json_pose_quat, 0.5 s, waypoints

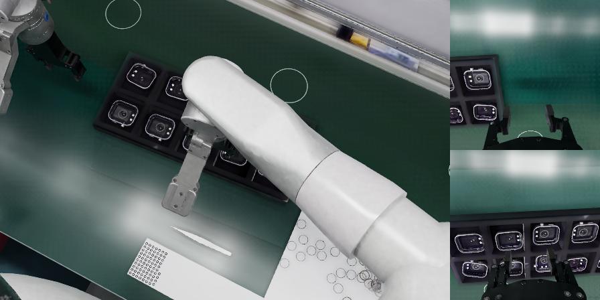R 390 26 106, 3 5 -100, -11 99 5, 50. L 388 328 127, 0 0 -100, -9 100 0, 49. Camera 171 -111 953, 25 13 -96, 46 -89 0
{"right": {"position": [0.390, 0.026, 0.106], "rotation": [0.019, -0.057, 0.998, 0.024], "gripper": 0.050}, "left": {"position": [0.388, 0.328, 0.127], "rotation": [0.002, -0.043, 0.999, -0.002], "gripper": 0.049}}

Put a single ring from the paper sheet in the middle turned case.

{"right": {"position": [0.397, -0.016, 0.126], "rotation": [-0.002, -0.059, 0.998, -0.003]}}
